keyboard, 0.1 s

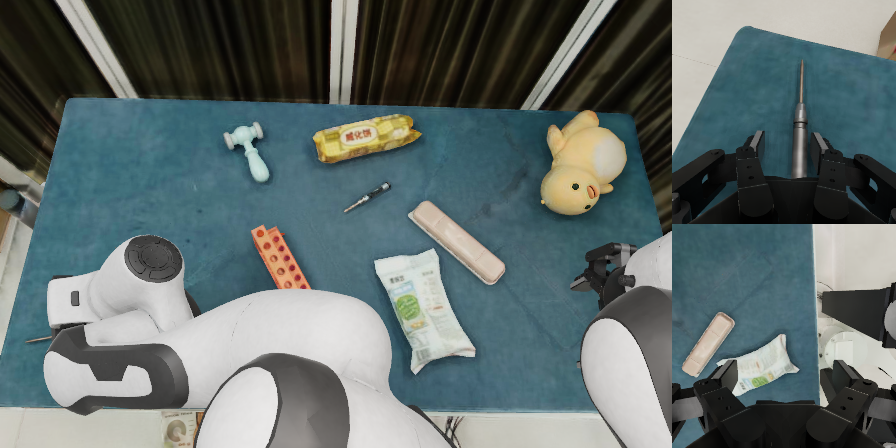R 313 578 111, -1 100 -1, -10 -1 -99, 85. L -380 857 144, -55 82 -14, -24 1 97, 42. Camera 886, 3 93 38, 100 -4 0

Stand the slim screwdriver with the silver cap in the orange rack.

L> w1
